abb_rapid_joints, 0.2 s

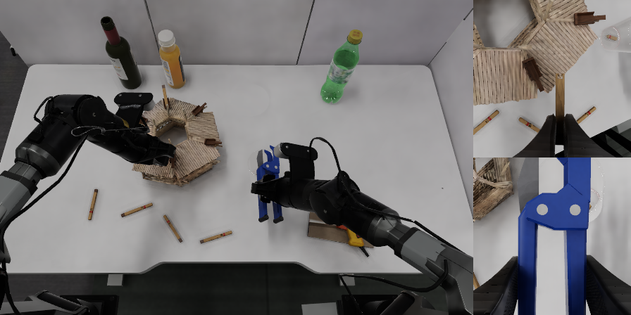R joints 39 84 -44 11 25 32, 257 -79 137, 39 40 -83, 5 -91 -42, 46. L joints -17 86 -71 -19 66 0, 290 144 209, 9 -36 -93, -25 -91 33, 6. Camera -5 -8 859, 42 0 -91, 1 -100 0
T_ROB_R: MoveAbsJ [39.2,84.2,-44.4,10.7,24.8,32.2], vmax, fine, tool0;
T_ROB_R: g_MoveTo 46.2;
T_ROB_L: MoveAbsJ [-17.3,85.6,-70.6,-18.9,65.9,0.2], vmax, fine, tool0;
T_ROB_L: g_MoveTo 6.0;

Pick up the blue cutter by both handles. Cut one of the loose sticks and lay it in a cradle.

T_ROB_R: g_MoveTo 45.7;
T_ROB_L: MoveAbsJ [-14.3,83.6,-69.1,-14.8,66.4,13.9], vmax, fine, tool0;
T_ROB_L: g_MoveTo 0.0;
